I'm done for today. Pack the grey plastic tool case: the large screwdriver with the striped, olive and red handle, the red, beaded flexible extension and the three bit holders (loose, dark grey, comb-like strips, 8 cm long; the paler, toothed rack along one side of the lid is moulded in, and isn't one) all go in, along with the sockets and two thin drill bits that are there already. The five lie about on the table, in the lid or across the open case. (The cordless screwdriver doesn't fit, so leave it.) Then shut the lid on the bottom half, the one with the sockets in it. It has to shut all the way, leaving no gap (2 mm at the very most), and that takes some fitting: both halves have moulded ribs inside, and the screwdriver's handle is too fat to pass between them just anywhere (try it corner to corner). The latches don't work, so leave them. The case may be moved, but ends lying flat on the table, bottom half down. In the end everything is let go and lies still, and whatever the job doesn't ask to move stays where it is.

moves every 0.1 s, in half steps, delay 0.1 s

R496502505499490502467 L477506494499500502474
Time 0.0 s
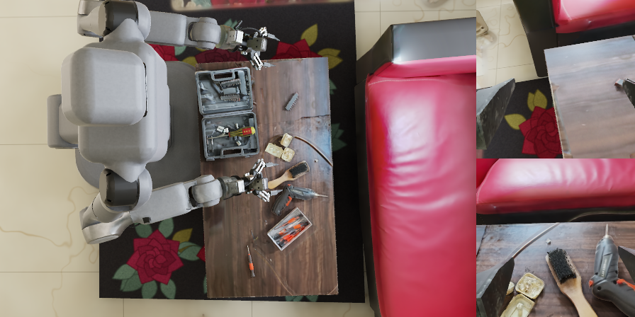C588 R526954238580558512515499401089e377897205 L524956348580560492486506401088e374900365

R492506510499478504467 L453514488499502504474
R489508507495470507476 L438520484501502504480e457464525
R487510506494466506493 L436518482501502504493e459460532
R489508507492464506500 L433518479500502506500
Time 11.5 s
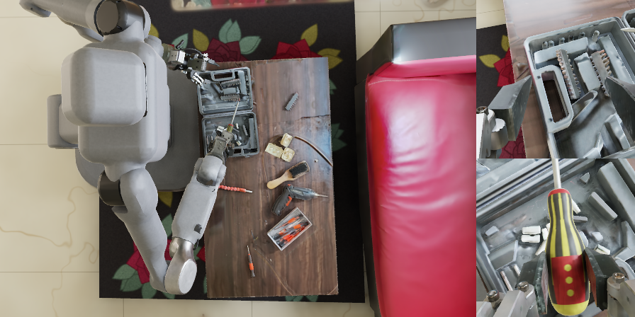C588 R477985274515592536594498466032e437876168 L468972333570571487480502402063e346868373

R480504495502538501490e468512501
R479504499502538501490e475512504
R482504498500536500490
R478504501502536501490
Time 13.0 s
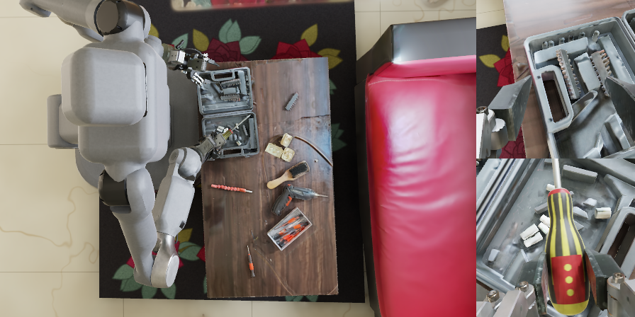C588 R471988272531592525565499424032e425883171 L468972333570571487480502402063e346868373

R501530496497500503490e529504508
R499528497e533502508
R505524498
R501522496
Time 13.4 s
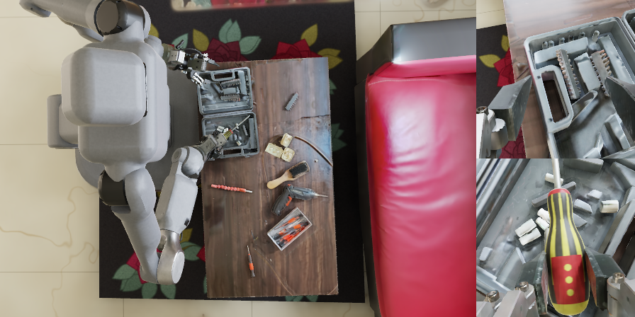C588 R471993272529592524565499424032e429885173 L468972333570571487480502402063e346868373

R501520498
R501518498e521500505
R501516498e525498502
R501510496498498499514
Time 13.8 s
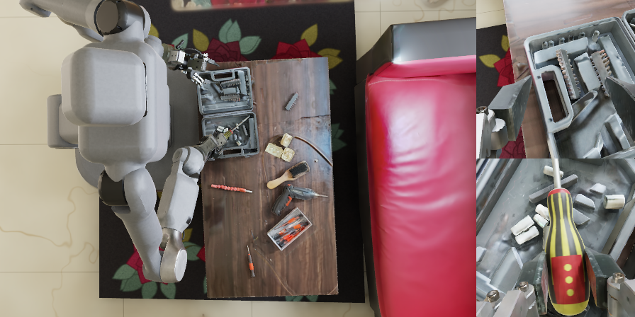C588 R471997272529593524565499424032e431885174 L468972333570571487480502402063e346868373

R501504498498498499508
R501500498500500500506
hold
hold
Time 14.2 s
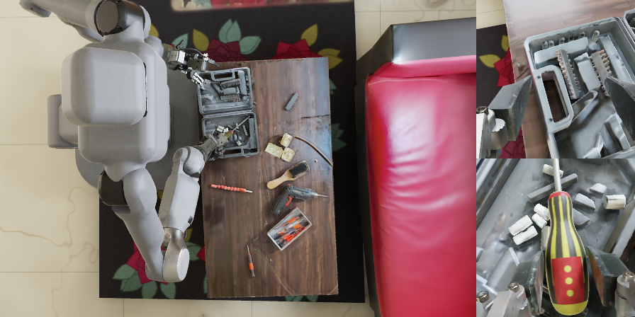C588 R471997272529592524566499425040e433885174 L468972333570571487480502402063e346868374

hold
R499472496 L506504500495500509460
R499442496499502502500 L513508500491498518460
R507434479496514505500 L530506504488496523467
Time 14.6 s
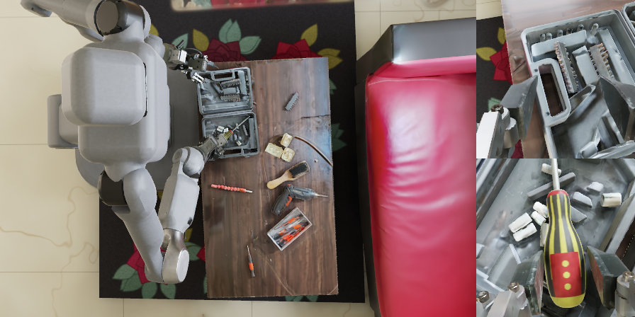C588 R470994271529593523565499424040e432884173 L468974333565574486480499402044e347870374

R515438463495526507500 L535506502484496526485
R511464474497516503500e512480485 L530498504492498512495
R511484470496518505494e519482490 L531500502489498513500
R511496451494528511494 L524514498482498528500
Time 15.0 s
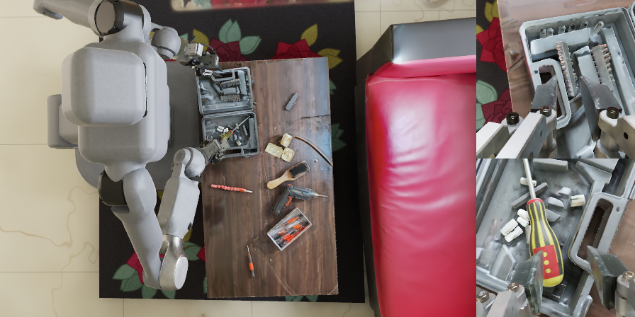C588 R471985265527595517554499416039e432880170 L471976333553582480484487402020e354878376

R519496441494534511495 L543512509484498528500e611542613
R519496441494536511500 L542514508482500528500e658508689
R517498440494534511500 L531524515484506533500e680486688
R519498439496534511500e507480487 L533528516484506535500e678478643
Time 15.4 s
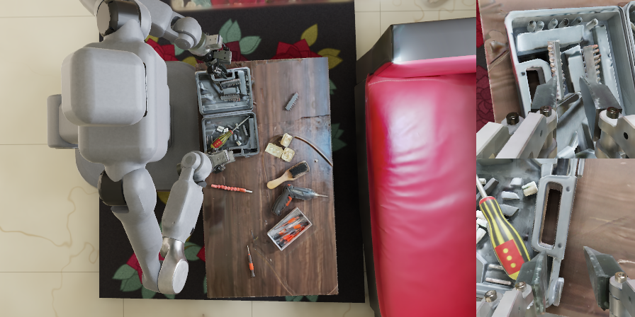C588 R473985254521598507533500406034e432877168 L477979332535588468490469405020e373883393

R521500435495536513500e507476486 L538526520485508531500e660474599
R525500435496534511500 L535524516484508526500
R524500437497534509500 L526520511486506521500
R522502431498536512500 L521518512490504518500e598472535
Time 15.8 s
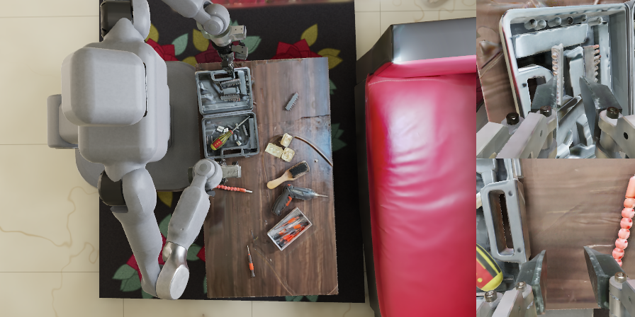C588 R475985242511599501508500400034e433874165 L482983333515588455494455411020e403878414

R517502457498520506500 L509512503492504510500e566474523
R520506462499516504500 L506506506
R508512467501520509500 L497502497
R515512457497522508500 L499498496e521482512
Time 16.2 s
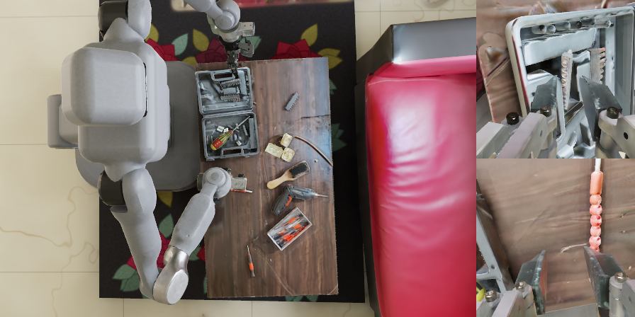C588 R476986234504600500492500400034e432871164 L484985335508587451495451413020e415874418

R513508470499514504500 L501498496e529476514
R511510481499510502500
R506512483499508502500 L499498496
R505512485501508503500
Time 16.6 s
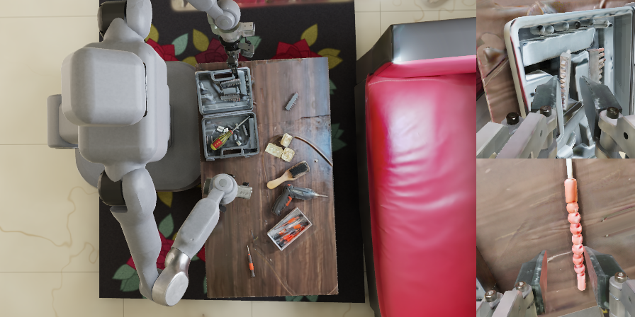C588 R478988229501600499482499402034e432870163 L484984334508587451495451413020e418872420

R504512489501508503500 Le531474515
R503512484499506502500 Le535470516
R503512486499506502500 L498502506
R502512488501506503500
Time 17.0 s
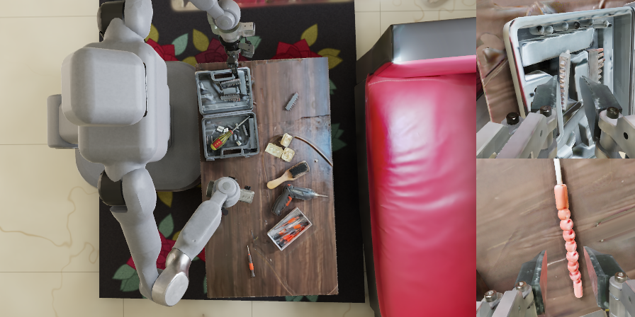C588 R479990226499600499477499403034e432870163 L484984334508587451495451413020e421869421

R503508492
R499504496 Le521482507
Le521482507
hold
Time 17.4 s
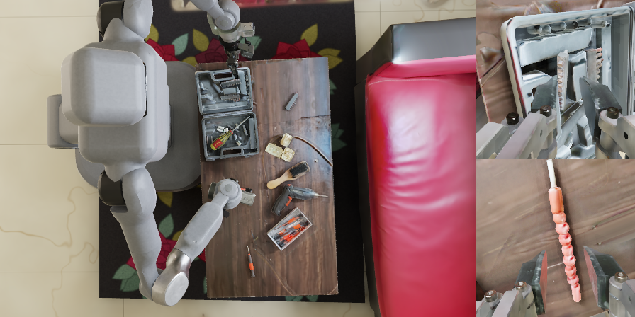C588 R479991225498600500475500403034e432870163 L484984334508586450495451413020e423868422

hold
hold
L500512494503500499500
L502522488
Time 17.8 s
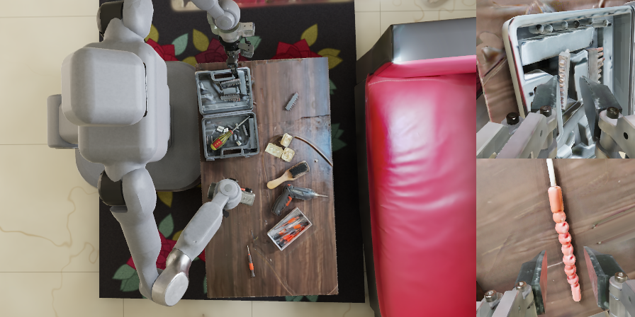C588 R479991225498600500475500403034e432870163 L484985334508587451495451413020e424868422

R499506497498494499500 L502528484504500499500
R499512497498488499500 L504530489
R494520500499488502500 L504528489e529510491
R496526501501488503500 L503526491e532504494
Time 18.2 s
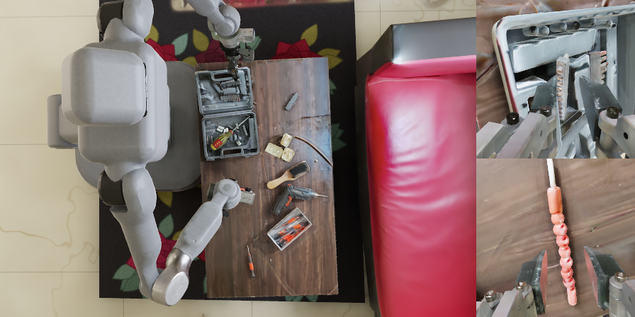C588 R478993224499600499480499402034e432871163 L485990330509587452495452412020e425872419

R497530501500492500500 L503522492
R498530499 L501520490
R497524503 L502516494
R497520501 L502514494
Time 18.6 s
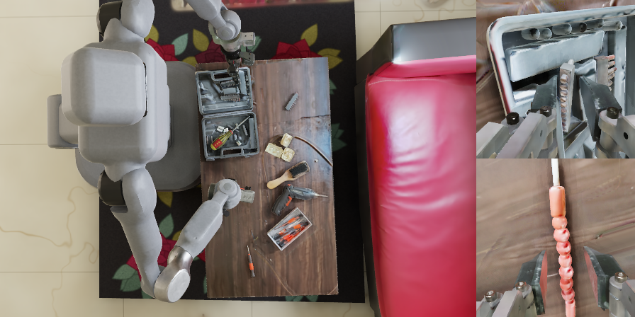C588 R479998224499600499485499401034e433873165 L485994329509588453495453412020e429873418

R497512501500498500466 L502508494500500500480e517498500
R497506501499498502466e509496499 L501502498500500500480e516494502
R497502501499500502477e509496499 L502500501502502501488
R500500500500500500488 L501500503502500501489
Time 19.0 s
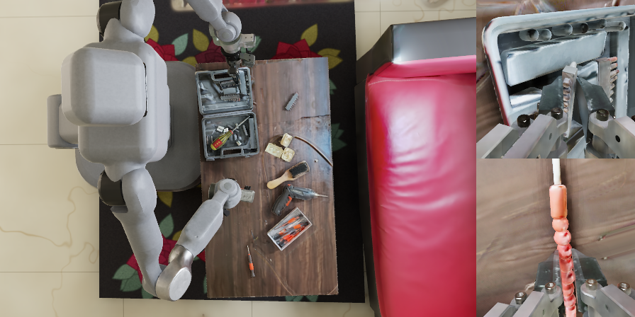C588 R478999225498600499485499401012e433874166 L485995328509588453495453412012e431874418

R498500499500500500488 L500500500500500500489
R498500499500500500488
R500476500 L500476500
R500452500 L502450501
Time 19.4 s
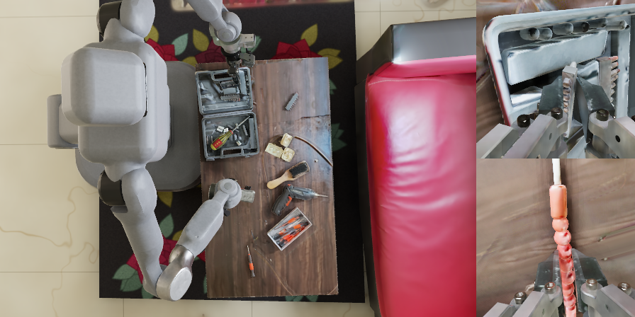C588 R478999224498600499485498401012e434873165 L485995328508588453495453412012e431873418

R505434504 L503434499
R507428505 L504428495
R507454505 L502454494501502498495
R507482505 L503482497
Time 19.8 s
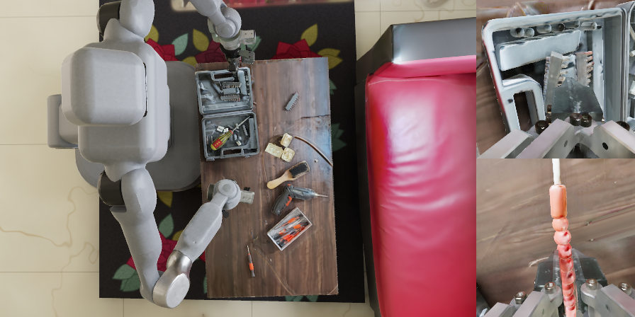C588 R478989224498600499485498401012e433868162 L485983328508588453495453412000e429867421

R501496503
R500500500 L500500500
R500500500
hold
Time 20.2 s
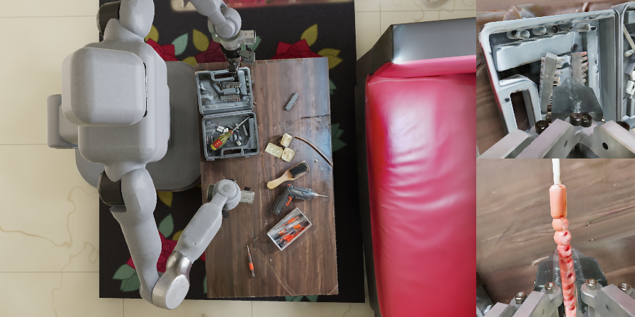C588 R478987224498600499485499401012e433867162 L485982328509588453494453412000e429867422

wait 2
R497500527502496501490 L500506500501506503534
R495498556503492499490 L498514499500512506534
R494498578506490500490 L501518503502512507528
R492498582506490500490 L501520504504512508511
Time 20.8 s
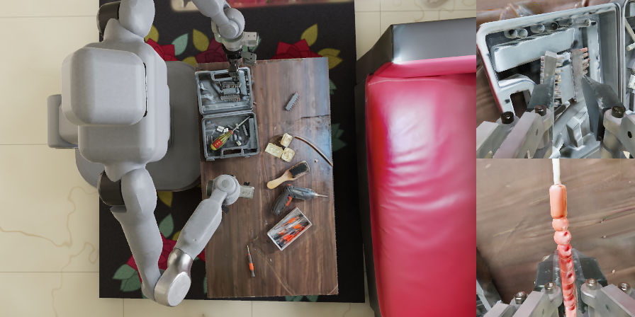C588 R477987230498600500488499401012e434870164 L485984328503588453490454412028e432868421

R495498579506488500490 L500518500502512507500e546496491
R494498583507488498490 L502518501502512507500e551490493
R494498578507490498490 L500518506504514506500
R491498580506490500490 L499518502504514508500
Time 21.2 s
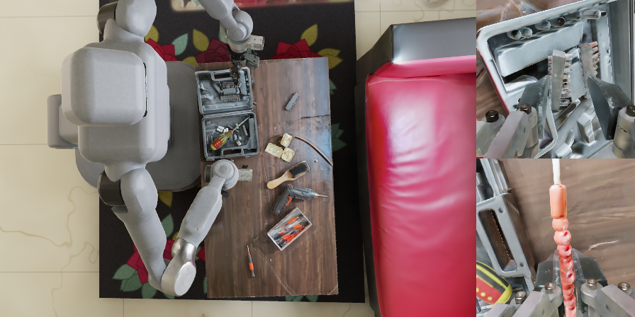C588 R477987246499600503496503400012e438877169 L485987328495589456484455412034e439869419

R494496578506488500490 L498520495501506504500
R495496581506488500490 L501524492e533496490
R495500575506490500490 L493526491e534490493
R494500576506490500490e535526540 L494524492
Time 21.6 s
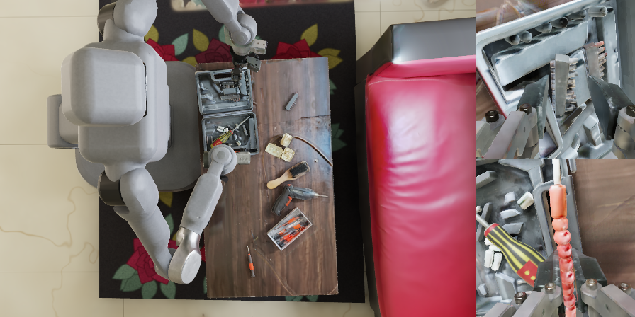C588 R475986261498600507503507400012e441884176 L485991327491590457482456412034e445870416

R495500575504490501490e540522542 L496520492
R496498577504488501490 L496518492
R498498548504492499490 L495512496e527488495
R496500541504494499490 L493508495e533482497
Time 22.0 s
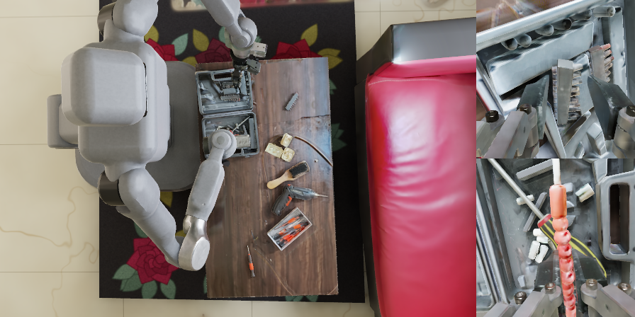C588 R474986275497599510510511401012e448889184 L484994326491590457482456412034e448870415

R496500541502494501490e529506525 L498506499
R495500549504494501490e536506530 L499508497
R503500527 L499506496
R500500519500496500490 L499502497e522486497
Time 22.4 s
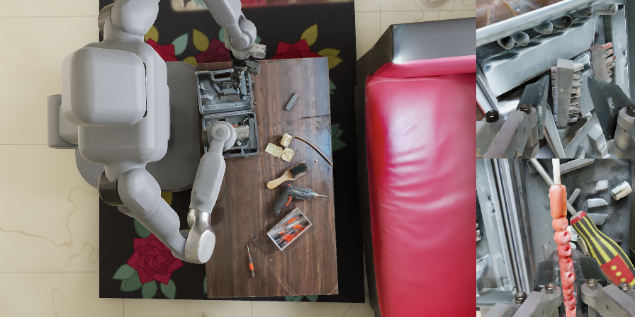C588 R474986283496599513514513402012e452891189 L484996325491590457481456412034e452868414

R498500523 Le527482497
R497500527502496501490
R497500520e526494511
R498500516e529490508 L497500497
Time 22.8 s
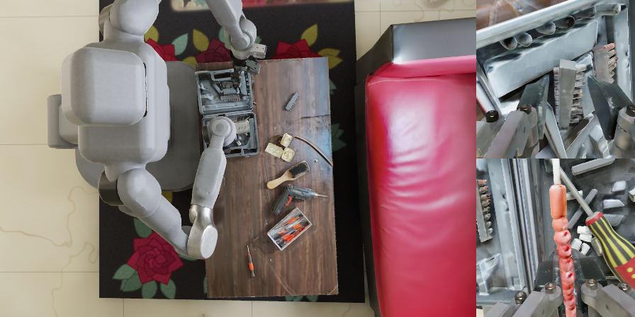C588 R473986287496599513516514402012e454892192 L484996325491590457481456412034e455866414

R503500516501496498490 Le520486497
R500500517 Le525484496
R499500515502498501490
R499500510
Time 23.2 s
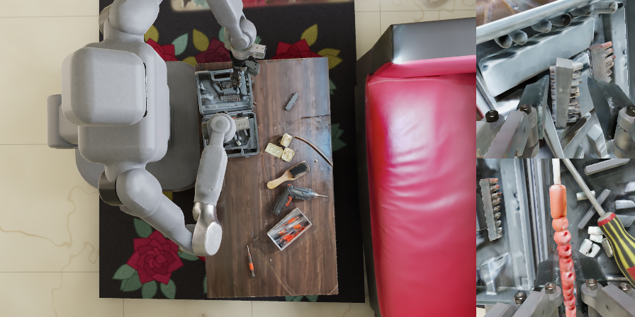C588 R473986290496599514517514403012e457891193 L484996325491590457481456412034e457864413

R501502504e514494503 L500500500500500500466
Re514492503 L500500500500500500466e514490496
L500500500500500500476e514492496
L500500500500500500476
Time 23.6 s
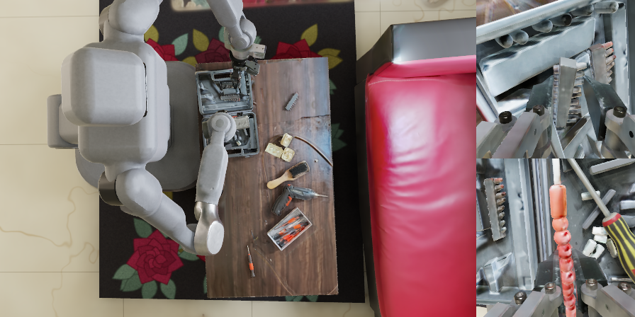C588 R473986291496599514518515403012e459891194 L484996325491590457481456412025e458864413

L500500500500500500476
hold
hold
hold
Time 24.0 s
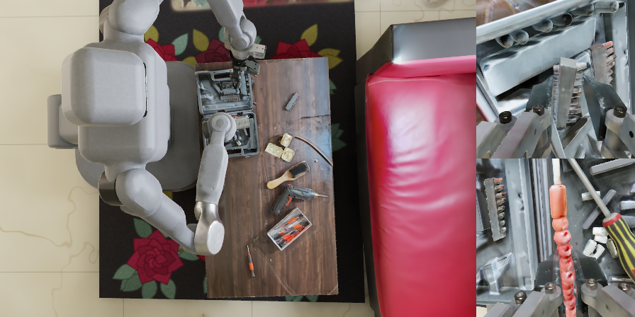C588 R473986291496599514518515403012e459891194 L484996325491590457481456412025e459863413

hold
hold
R500514500 L502490501
R500528500 L502482501
R499536497 L499470504
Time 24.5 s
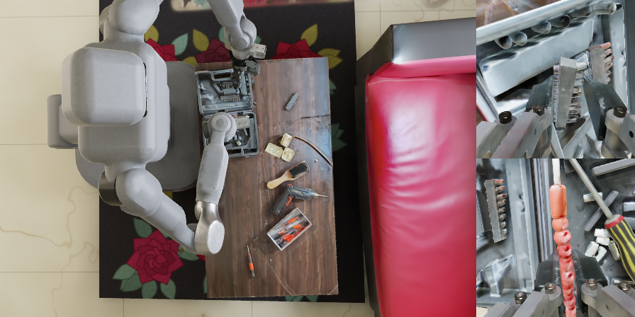C588 R474988291496599515518515403012e459891194 L484995325491589456482455412025e459862413

R497536497 L498464506
R496532499 L502456505e504464514
R496528499 L502452505e504460514
R496524499 L501456509
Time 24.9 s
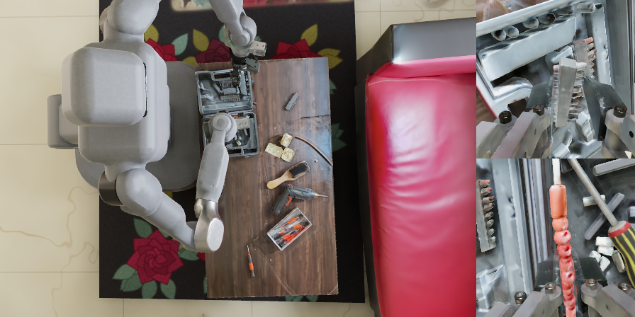C588 R474994291496599514517515403012e458892196 L484987325491589456482455413025e458858416

R499524497 L497460508
R499520497 L497476503
R497516497 L499490502
R496510499500498500514 Le511488498
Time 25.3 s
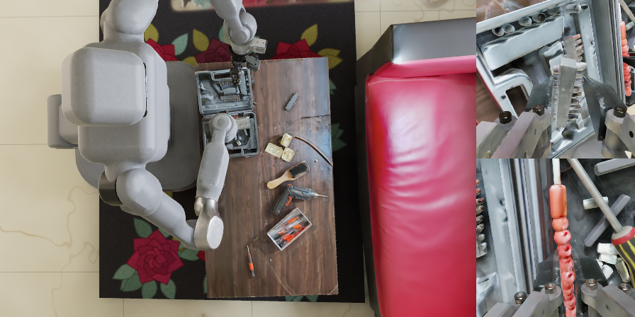C588 R474998291496599514517515403012e458893197 L484981326491589456481455413025e457853418

R496504499500498500508 Le511488498
R498502499500500500506
hold
hold
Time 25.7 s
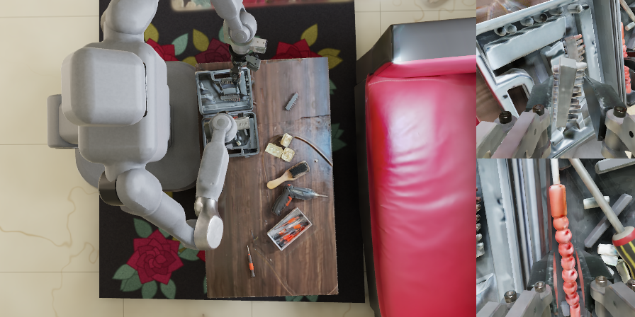C588 R473999291496599514518515403020e458893197 L484981327491590457481456412025e458852418

hold
R500470500
R500440500
R505448504
